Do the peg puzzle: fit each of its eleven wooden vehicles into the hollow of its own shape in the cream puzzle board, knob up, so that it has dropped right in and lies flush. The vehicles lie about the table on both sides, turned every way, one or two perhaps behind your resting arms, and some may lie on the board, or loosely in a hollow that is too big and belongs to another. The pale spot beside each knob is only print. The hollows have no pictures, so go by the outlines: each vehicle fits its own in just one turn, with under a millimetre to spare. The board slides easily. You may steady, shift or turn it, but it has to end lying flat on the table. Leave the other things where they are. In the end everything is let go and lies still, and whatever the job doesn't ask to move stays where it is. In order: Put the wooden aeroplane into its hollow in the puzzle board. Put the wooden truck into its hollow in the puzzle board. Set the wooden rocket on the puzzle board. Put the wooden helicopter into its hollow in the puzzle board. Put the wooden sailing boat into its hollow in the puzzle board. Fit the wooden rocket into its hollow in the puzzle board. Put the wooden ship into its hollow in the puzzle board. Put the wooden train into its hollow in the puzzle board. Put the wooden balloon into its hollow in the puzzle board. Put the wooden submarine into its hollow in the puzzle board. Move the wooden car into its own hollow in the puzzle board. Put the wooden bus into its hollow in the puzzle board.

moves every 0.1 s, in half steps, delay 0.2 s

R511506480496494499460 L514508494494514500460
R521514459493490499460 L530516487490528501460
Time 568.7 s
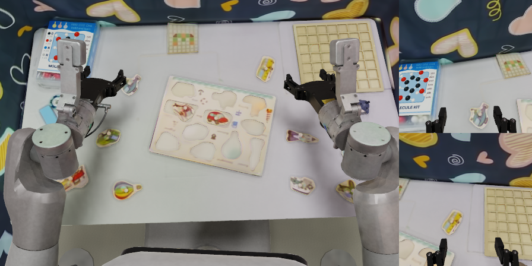C573 R556673338488558581599501514071e583663214 L443673342510554584599502486070e415668219

R537520443493492496463 L534520486490528504464
R538522436493492496482 L538524481493524504483e448472513
R539524432492492497493e565444429 L545526480492522503494e452472511
R528518455494496497500e551454452 L525518486494514503500
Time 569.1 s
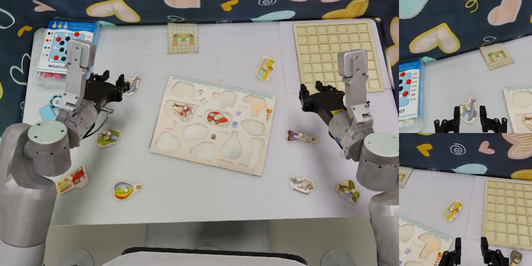C573 R560675330483561578598501520027e589660207 L449675340524558578595502470027e408664220

R531520452494496494500 L527516487494514503500
R530520442494494497500 L537520483494518503500
R538524431493494496500 L545526480493522504500e465472524
R525520452494496497500 L528516489496514504500e468474521
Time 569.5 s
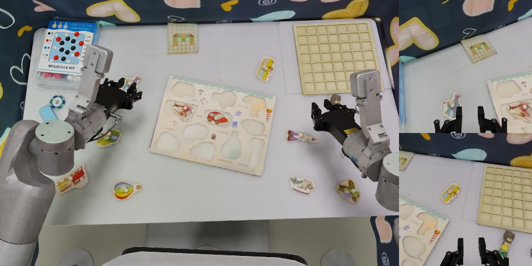C573 R565678320481563575597501524023e598651196 L456679336532562572591501459023e401660222

R527520450494494497500e525446455 L524518490496514504500
R531520443494492497500e524434448 L535522487494520503500
R539528429490492496500 L542526483493522504500
R527522450493496499500 L525516491496514504500
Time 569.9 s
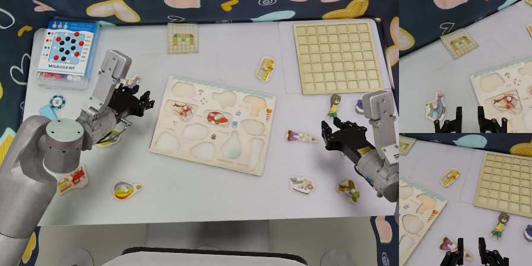C573 R570681310478565573596501528023e602641186 L464683333539565565585501447023e396656226

R527520450494496497500 L528518491496514504500e483480531
R530522442494494497500 L535524490494518506500e482476538
R538528431493494496500 L542528489494522506500
R528522452494498497500 L528516494497514503500
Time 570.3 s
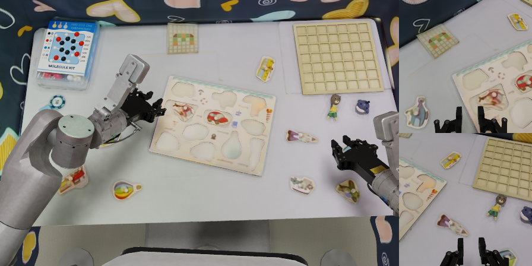C573 R575684300475568569594501533023e604630177 L471688330545569557578500437023e394653232

R528524452492498497500 L523518497496514504500
R531524443494494497500 L528522497494520506500
R539532432493494496500 L533526498496522507500
R528526452493498499500 L520516500499514504500
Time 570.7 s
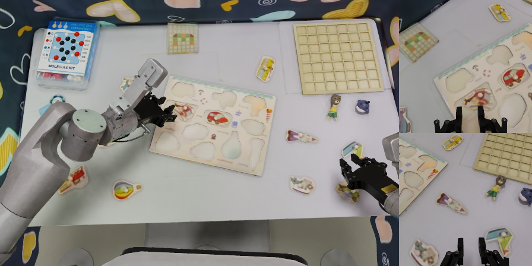C573 R580687290473570566593500537023e602622170 L478692328550572548569500428023e393651238

R524522459493498499500 L514512500497514503500e493478533
R523520463496494499500 L513512501496516504500e492474537
R525524460494496497500e480494483 L506512506497514506500
R521522467496498496500e477504483 L506508506499512504500
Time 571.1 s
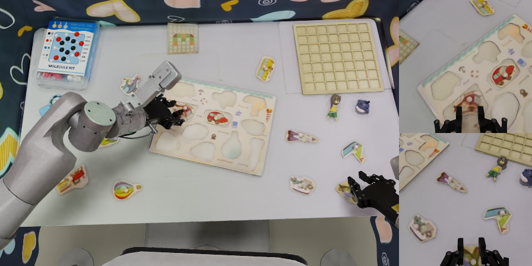C573 R585692281472573563591501541023e600616166 L483696327554574540560499420023e393648245

R517514477499500499500 L504506504499510504500
R510506487 L501502504
R510510490499498499500
R507512493497496497500e493512499
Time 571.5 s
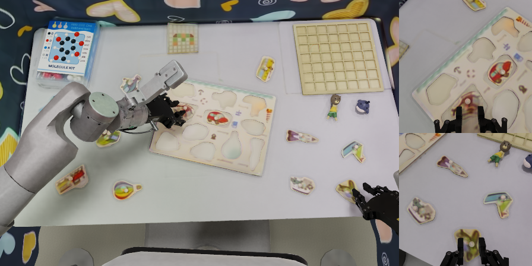C573 R588695276471574560590500543023e598615164 L484697328554577534553500415023e393645250

R506514491496496499500e492516500
R504512493497498500500
R506514491499498499500
R503514492499496499500 Le494490506
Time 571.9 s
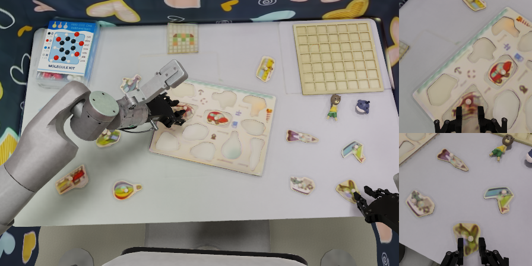C573 R589697274471576558589500545023e597616163 L484697328554577534553500415023e393645250

R501510493 Le493488507
R500506497e494510500 L496502501
R499504499e493510499
hold
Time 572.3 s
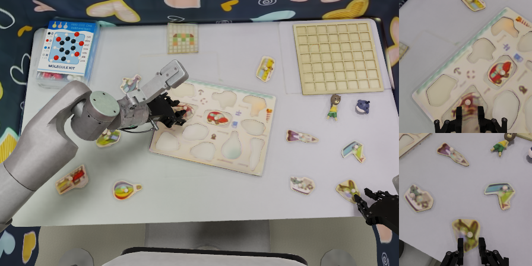C573 R590699273470576557588500547023e597616164 L484697328554577534553500415023e392644251

hold
hold
hold
hold
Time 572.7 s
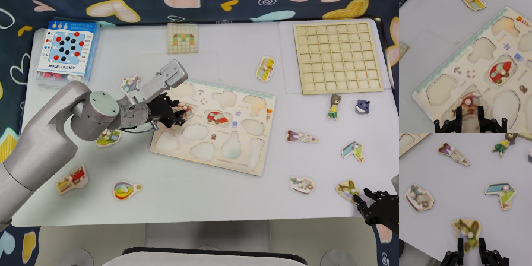C573 R590699273470576557588500547023e597617164 L484697328554577534553500415023e392644251

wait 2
R497510506 L506512506
R496518510 L511522511
R496518513 L514524508
R496514513 L513518507
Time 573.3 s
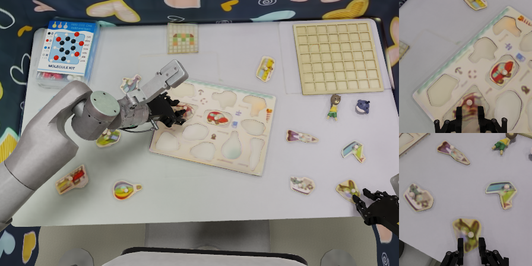C573 R590701273470576557589500546023e597618164 L484699329554577534553500415023e393644251

R496512513 L511514506
R494512511 L511510506
R496510510 L510508504
R496508510 L510510504
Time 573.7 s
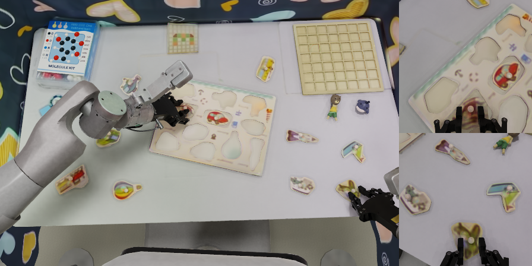C573 R589704275470576557589500546023e598621166 L486702330554577534553500415023e395646253

R496510510 L510510504
R499506507 L508506503
R499502504500498500495 L506502503500500500495
R500500503500498500495 L504502501500500500495
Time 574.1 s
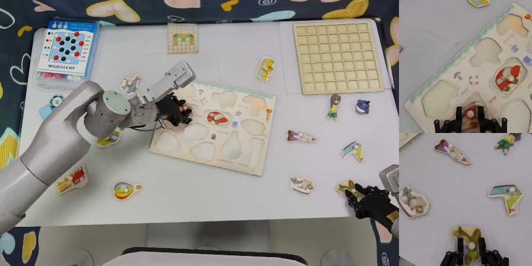C573 R588706277470576557589500546023e599623167 L488704331554577534553500415023e396647254

R499500501500500500495 L503502500500500500495
R499500501500500500495 L501500499500500500495
R499500501500500500495 L501500499500500500495
R499498501500500500495 L503500500500500500495
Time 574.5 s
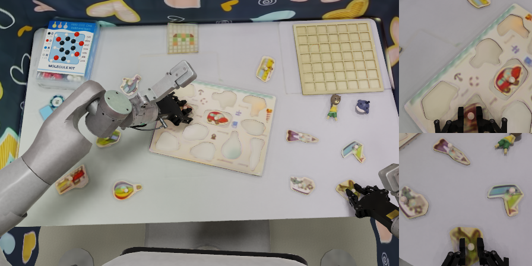C573 R588706277470577557588500547017e599623168 L488705332554577534553500415018e397647254

R499498501500500500495 L501500499500500500495
R499498501500500500495 L500500500500500500495
R500500500500500500495 L500500500500500500495
R501500501500500500495 L500500500500500500495
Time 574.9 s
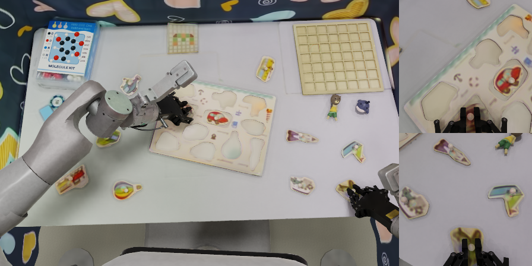C573 R588706277470577557588500547010e599623168 L488705332554577534553500415010e397647254

R501500501500500500495 L500500500500500500495
R500500500500500500495 L500500500500500500495
R501500499500500500508 L500500500500500500508
hold
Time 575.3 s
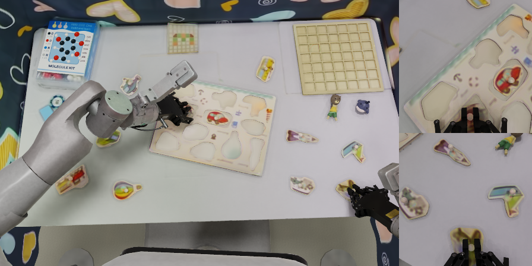C573 R588706277470577557588500547009e599623168 L488705331554577534553500415009e397647254

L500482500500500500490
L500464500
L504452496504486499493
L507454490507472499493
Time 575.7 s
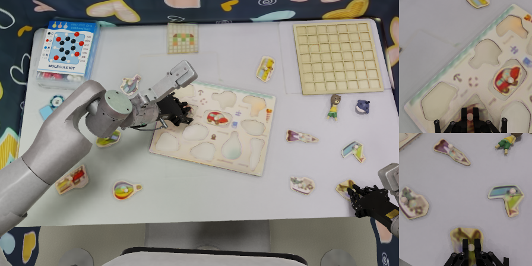C573 R588706277470577557588500547009e599623168 L488703331554577534553500415009e397648253

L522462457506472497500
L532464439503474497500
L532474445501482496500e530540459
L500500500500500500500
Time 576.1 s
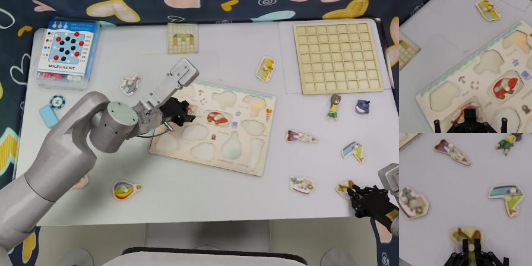C573 R588706277470577557588500547009e599623168 L489694328545576547568504427000e400653248

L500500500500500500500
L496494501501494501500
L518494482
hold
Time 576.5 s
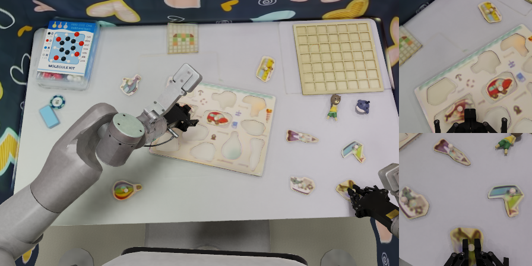C573 R588706277470577557588500547009e599623168 L490693325543575549572504430000e401656245

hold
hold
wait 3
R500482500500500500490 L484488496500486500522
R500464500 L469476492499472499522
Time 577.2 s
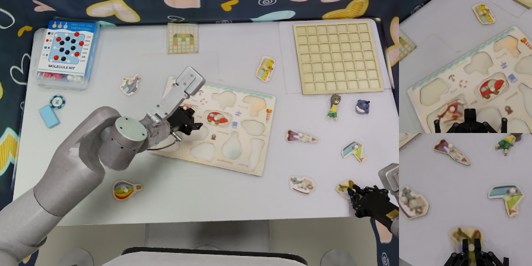C573 R588706277470577557588500547009e599623168 L492692323544575549572503430000e403658243

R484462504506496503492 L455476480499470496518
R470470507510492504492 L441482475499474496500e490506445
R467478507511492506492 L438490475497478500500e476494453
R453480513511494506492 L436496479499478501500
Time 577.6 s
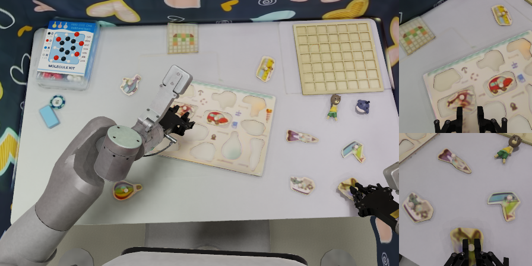C573 R586700278468575558588500548009e599621167 L484688321536575556583502444022e406662235

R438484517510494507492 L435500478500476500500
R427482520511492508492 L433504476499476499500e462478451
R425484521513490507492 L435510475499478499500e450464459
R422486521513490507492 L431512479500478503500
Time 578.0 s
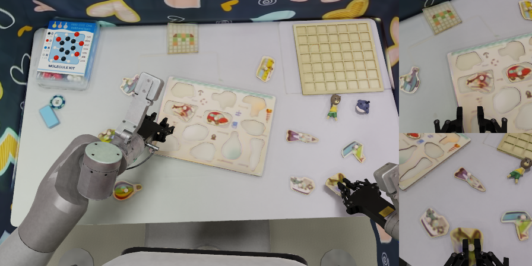C573 R577697281462569562585500552009e597622166 L471687317526575560591501458022e402661225

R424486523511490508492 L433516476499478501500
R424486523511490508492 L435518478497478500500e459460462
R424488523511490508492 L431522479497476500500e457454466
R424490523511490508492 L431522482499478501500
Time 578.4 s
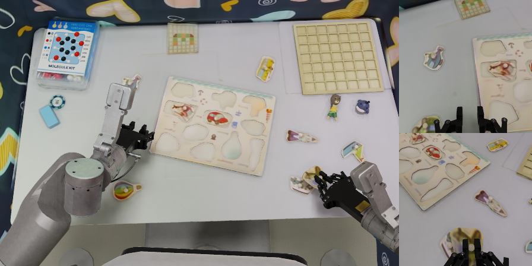C573 R563694285455562565582499558009e597626168 L459689313517575563596500474022e395655216

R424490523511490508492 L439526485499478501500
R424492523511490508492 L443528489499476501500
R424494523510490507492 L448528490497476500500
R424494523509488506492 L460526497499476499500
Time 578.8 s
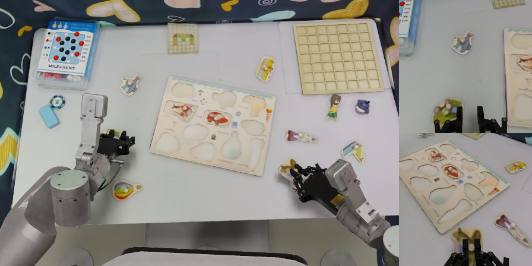C573 R548693289447554566578499563009e596632171 L446693310506576565599500490022e390649209

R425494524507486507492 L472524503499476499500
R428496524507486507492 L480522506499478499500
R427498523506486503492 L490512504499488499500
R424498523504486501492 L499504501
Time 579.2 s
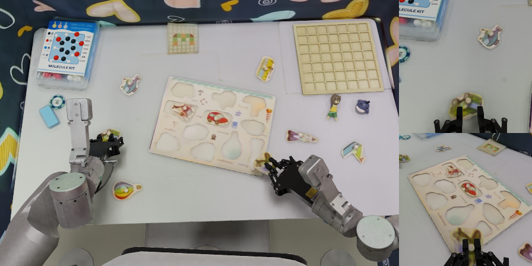C573 R534692293440548564572499569009e596639177 L438698310495576564600500507022e393651205

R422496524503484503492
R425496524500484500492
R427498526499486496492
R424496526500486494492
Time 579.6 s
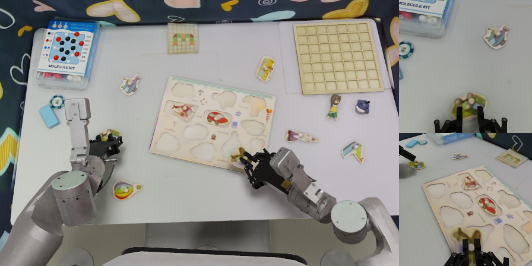C573 R520693296433547558565499576009e594648186 L437699310494577564599500510022e395653205

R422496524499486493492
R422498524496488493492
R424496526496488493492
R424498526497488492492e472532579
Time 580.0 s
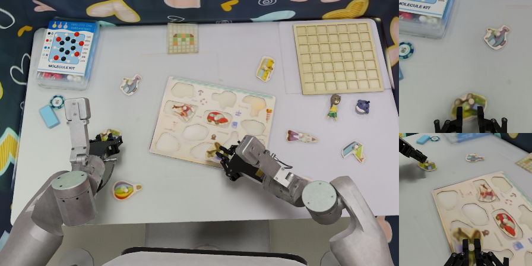C573 R506694300431552550558498582009e590656198 L437699310494577564599500510022e395653205

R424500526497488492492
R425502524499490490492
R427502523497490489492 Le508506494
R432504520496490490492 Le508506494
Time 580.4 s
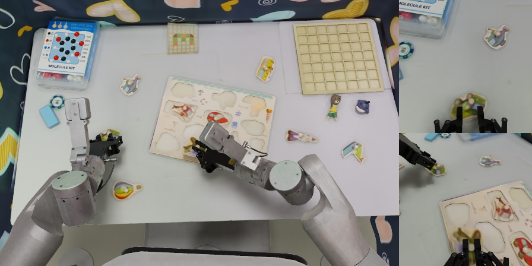C573 R492695304431559543551498586009e584663213 L437699310494577564599500510022e395653205

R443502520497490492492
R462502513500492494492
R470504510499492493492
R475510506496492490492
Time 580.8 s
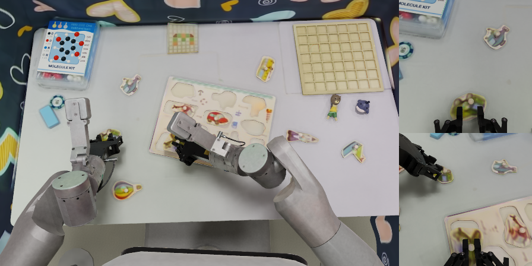C573 R480697308433564537546497589009e576666225 L437699310494577564599500510022e396653205

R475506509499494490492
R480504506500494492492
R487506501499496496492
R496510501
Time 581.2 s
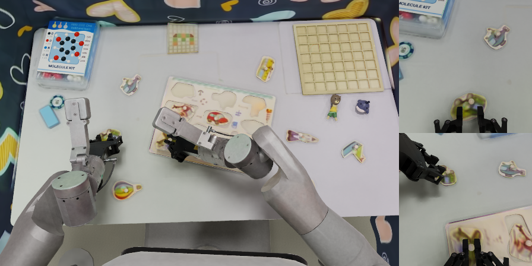C573 R476699309435569532542497591009e573666232 L437699310494577564599500510022e396653205

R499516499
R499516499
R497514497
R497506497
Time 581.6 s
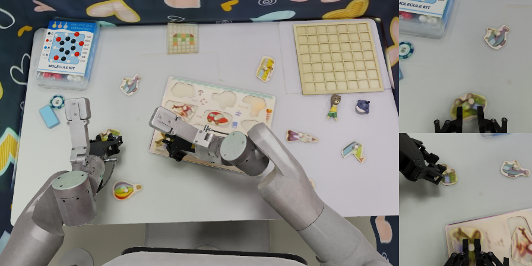C573 R475701310436570531541497591009e572666234 L437699310494577564599500510022e396653205

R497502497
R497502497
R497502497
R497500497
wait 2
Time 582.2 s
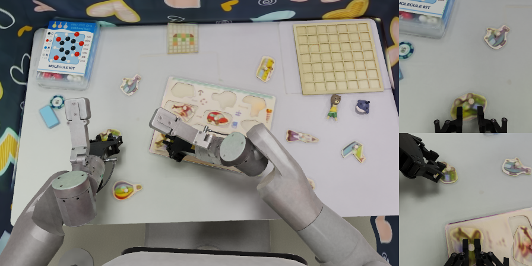C573 R475702309436570531541497591009e572666233 L437699310494577564599500510022e396654205

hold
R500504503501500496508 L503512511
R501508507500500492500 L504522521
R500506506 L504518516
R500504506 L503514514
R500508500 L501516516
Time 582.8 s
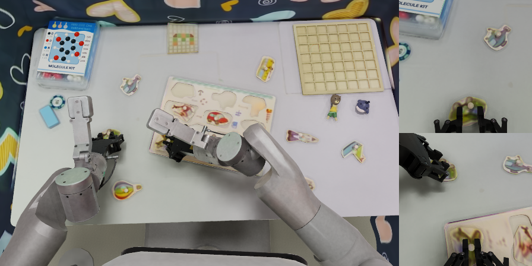C573 R475703310438572531541495591009e572666234 L438701312494577564600500510022e397655206

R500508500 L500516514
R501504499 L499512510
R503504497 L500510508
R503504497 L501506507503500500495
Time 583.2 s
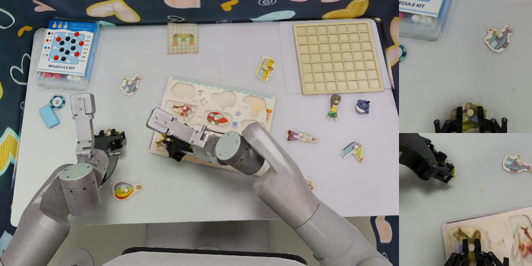C573 R475704310438572531541495591009e571666235 L438704315494577564600500510022e398656208

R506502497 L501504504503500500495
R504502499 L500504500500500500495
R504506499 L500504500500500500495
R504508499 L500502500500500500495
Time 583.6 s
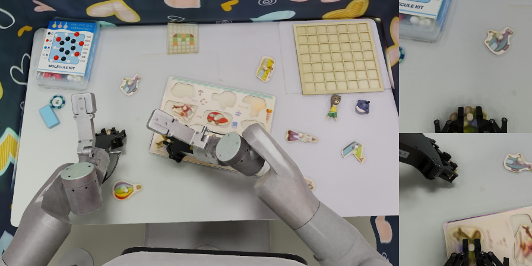C573 R475704310438572531541496591009e572666234 L438705316494576565599500510018e398656209

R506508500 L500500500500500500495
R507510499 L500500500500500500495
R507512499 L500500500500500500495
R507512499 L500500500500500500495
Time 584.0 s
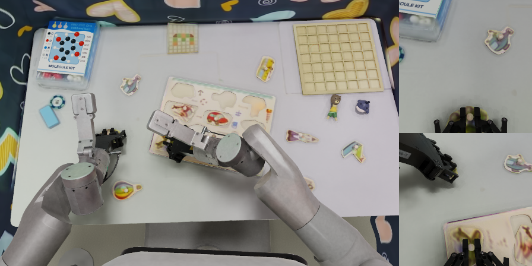C573 R475704310438572531540495591009e572666234 L438706316494576565599500510011e398656209

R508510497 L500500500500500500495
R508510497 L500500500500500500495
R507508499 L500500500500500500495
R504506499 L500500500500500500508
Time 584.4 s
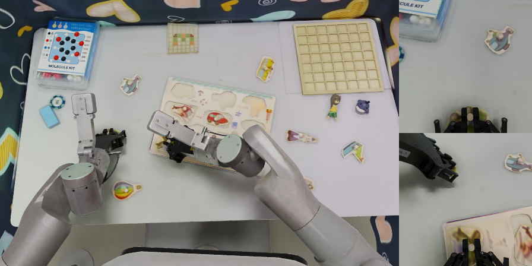C573 R475705310438572531540495591009e572666234 L438706316494576565600500510009e398656209

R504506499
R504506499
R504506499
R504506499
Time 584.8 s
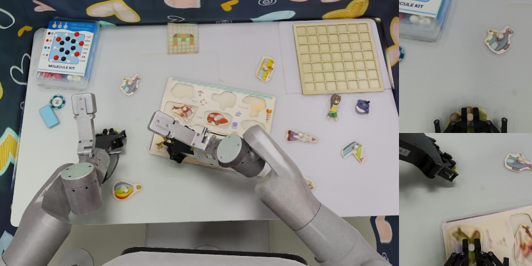C573 R475705310438572531540495591009e572666234 L438706316494576565599500510009e398656209

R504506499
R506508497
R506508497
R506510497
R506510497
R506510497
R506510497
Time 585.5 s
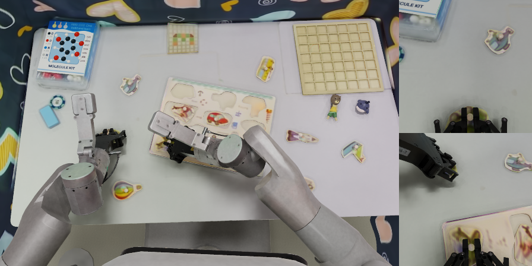C573 R475705309437571532540495591009e572666233 L438706316494576565599500510009e398656209

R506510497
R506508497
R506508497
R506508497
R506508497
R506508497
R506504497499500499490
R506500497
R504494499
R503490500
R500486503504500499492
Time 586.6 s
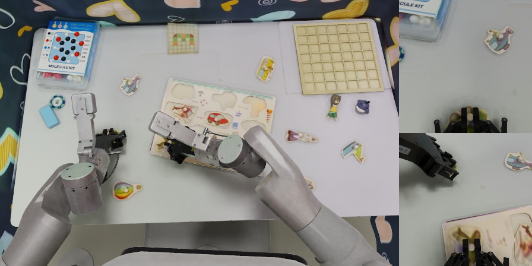C573 R476705309438572531540495591009e572666233 L438706316494576565599500510009e398656209

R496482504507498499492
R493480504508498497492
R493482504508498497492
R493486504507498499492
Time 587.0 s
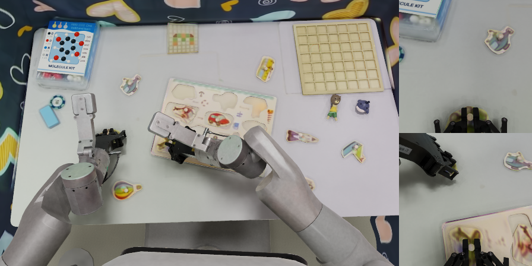C573 R476704309439573532540493591009e573666234 L438706316494576565599500510009e398656209

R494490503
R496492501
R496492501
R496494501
